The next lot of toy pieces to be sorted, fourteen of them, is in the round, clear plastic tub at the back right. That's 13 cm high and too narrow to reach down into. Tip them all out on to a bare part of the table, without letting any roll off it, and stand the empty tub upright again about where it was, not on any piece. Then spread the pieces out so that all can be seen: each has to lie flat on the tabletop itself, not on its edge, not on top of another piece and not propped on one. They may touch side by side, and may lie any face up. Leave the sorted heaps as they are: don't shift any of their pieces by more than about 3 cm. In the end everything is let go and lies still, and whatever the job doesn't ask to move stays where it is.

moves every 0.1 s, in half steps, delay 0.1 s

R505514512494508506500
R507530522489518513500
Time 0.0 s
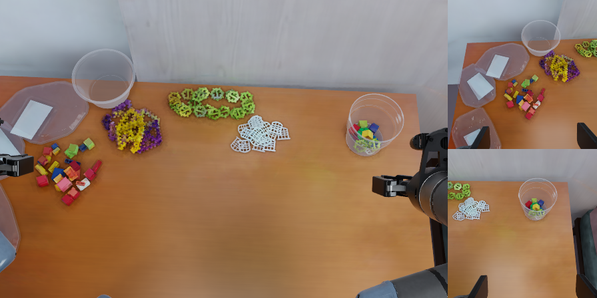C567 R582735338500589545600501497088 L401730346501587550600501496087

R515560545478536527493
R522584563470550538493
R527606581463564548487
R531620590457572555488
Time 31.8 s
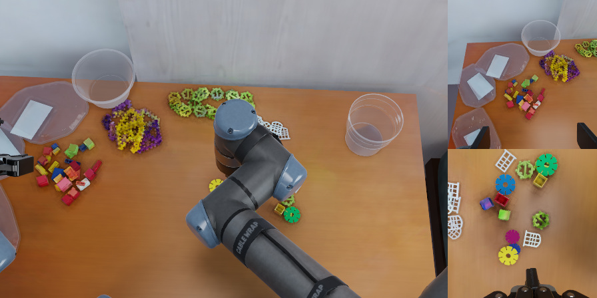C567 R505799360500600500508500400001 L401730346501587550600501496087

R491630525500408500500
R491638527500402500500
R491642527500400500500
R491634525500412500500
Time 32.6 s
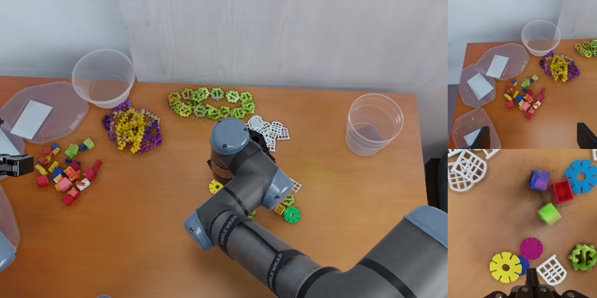C567 R503829365500600500569500428001 L401730346501587550600501496087

R500556502500492500500
R502538502
R502524502
R485514513
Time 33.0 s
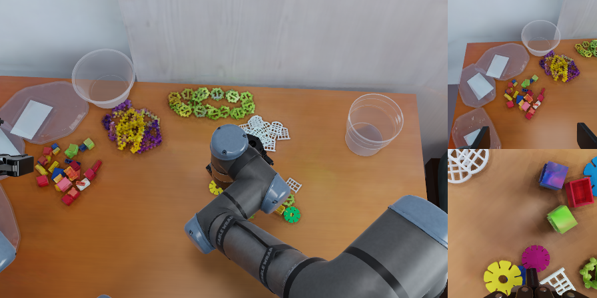C567 R503835365500600500572500430001 L401730346501587550600501496087

R469508526
R450504541
R439502552
R433502554
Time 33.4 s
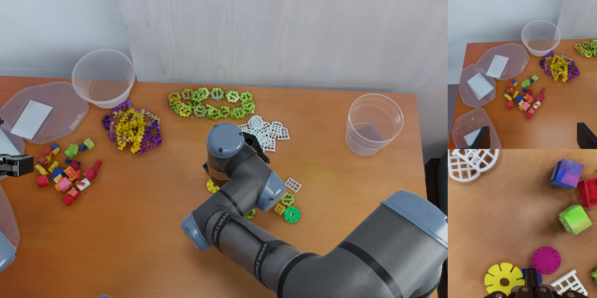C567 R499836368500600500572500430001 L401730346501587550600501496087

R433504556
R450486541
R469468526
R514454503500512500500
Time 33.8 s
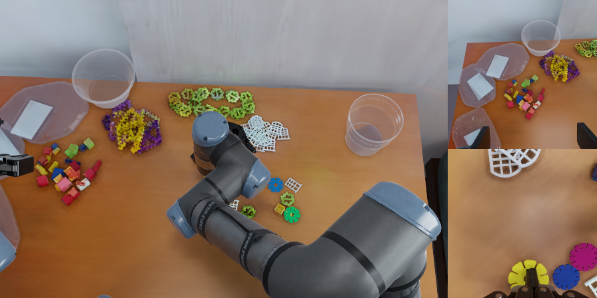C567 R492834374500600500571500430001 L401730346501587550600501496087

R555446485500524500500
R604454470500546500500
R646468456500562500500
R673482448500574500500
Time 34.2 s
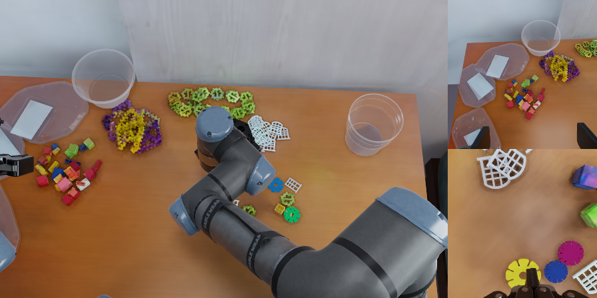C567 R500829372500600500563500422001 L401730346501587550600501496087

R687490443500580500500
R695496441500584500500
R699498441500586500500
R683504444500580500500
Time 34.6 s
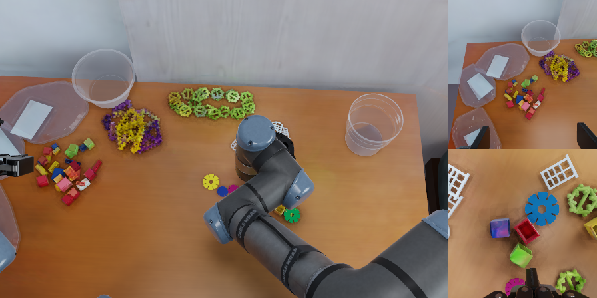C567 R522828365500600500533500406001 L401730346501587550600501496087

R667508449500574500500
R622524463500554500500
R581538475500536500500
R547540485500520500500
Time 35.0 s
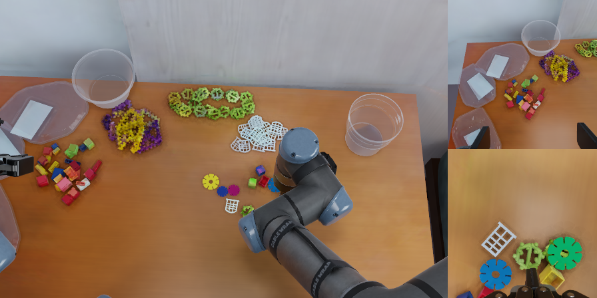C567 R541830360500600499506499400001 L401730346501587550600501496087

R524538493500510500500
R513530475
R508520458
R506512438
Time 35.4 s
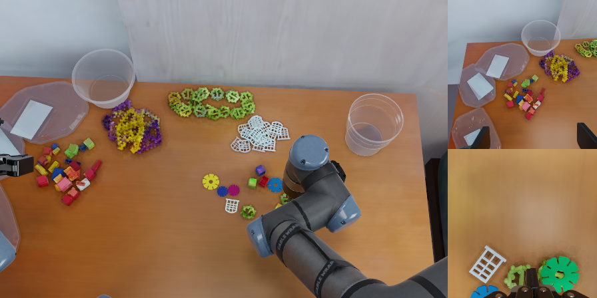C567 R544834357500600499502499400001 L401730346501587550600501496087

R506506424
R505502418
R505500416
R505484438
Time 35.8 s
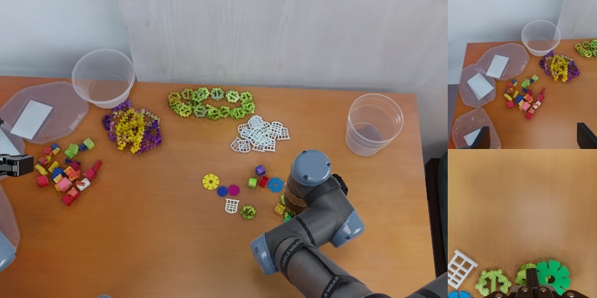C567 R544834348500600499501499400001 L401730346501587550600501496087

R502468462
R478438493
R451414515500502500500
R416392535502504500500
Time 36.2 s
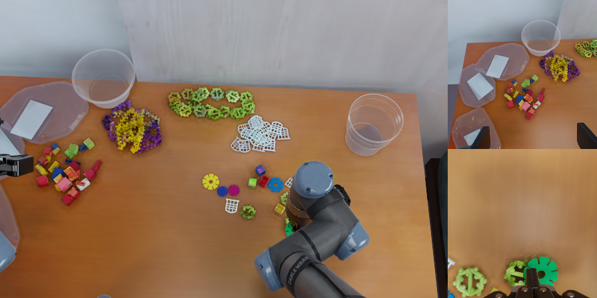C567 R543830344500600499501499400001 L401730346501587550600501496087

R388378546
R369370551502506500500
R357368556500506500500
R355370554500506500500
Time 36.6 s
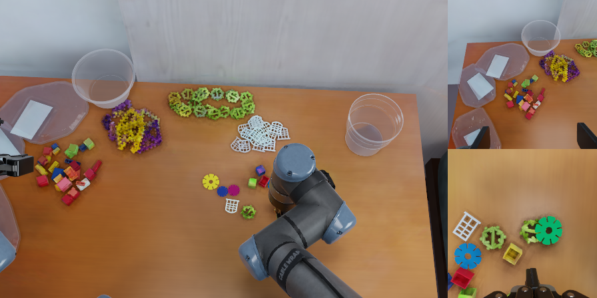C567 R530816350501600500499500400001 L401730346501587550600501496087

R357372554500506500500
R376392545
R396410538500504500500
R429440526
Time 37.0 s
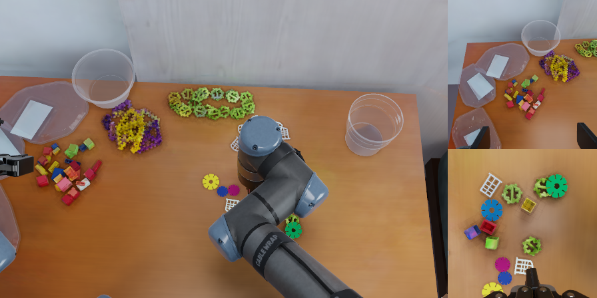C567 R514801356501600500497500400001 L401730346501587550600501496087

R455462517
R476480509
R488490505
R494496504
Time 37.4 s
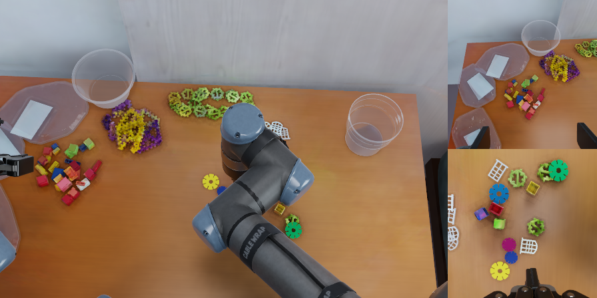C567 R509797358501600500497500400001 L401730346501587550600501496087

R496500502
hold
hold
hold
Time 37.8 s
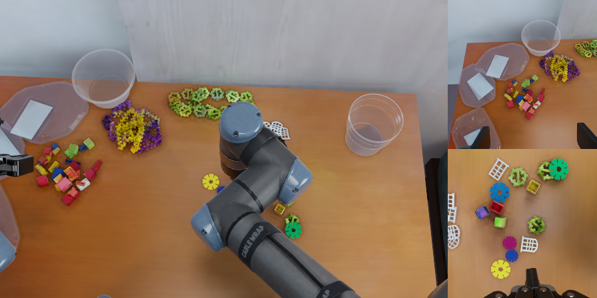C567 R508797358500600500497500400001 L401730346501587550600501496087

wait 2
R510510495500488502500
R521522489500476502500
R541546476500450500500
R558564467500428500500
R572580458500410500500
R582590453500398500500
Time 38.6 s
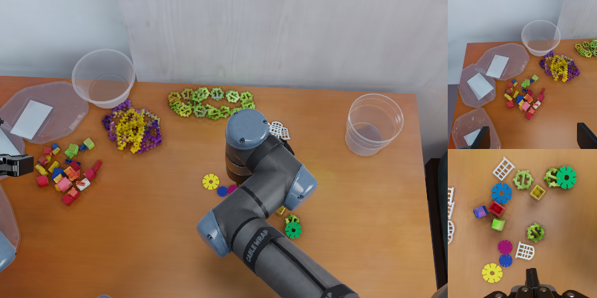C567 R513803355500600500519500402001 L401730346501587550600501496087

R587596449500392500500
R591598449500388500500
R591600447500386500500
R591600447500386500500
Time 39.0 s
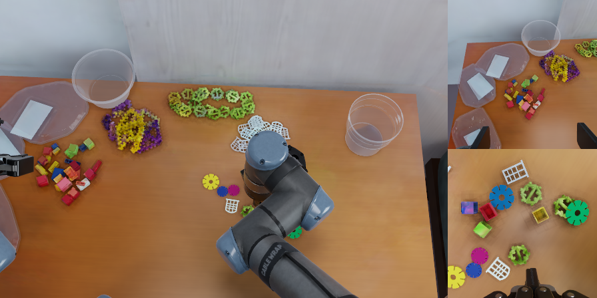C567 R524816348500600500565500424001 L401730346501587550600501496087

R583598451500396500500
R576594456500406500500
R556590467500432500500
R539590478500456500500
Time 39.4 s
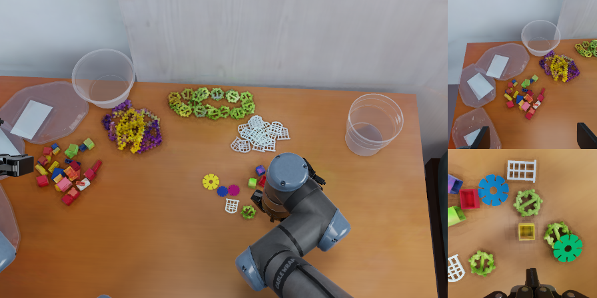C567 R532826344500600500588500452001 L401730346501587550600501496087

R523574487500474500500
R514560491500488500500
R508538496500494500500
R504524496
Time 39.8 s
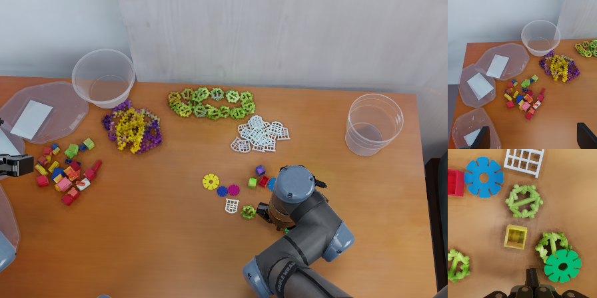C567 R535835342500600500592500462001 L401730346501587550600501496087

R522512491
R537506486
R557504479
R569500474
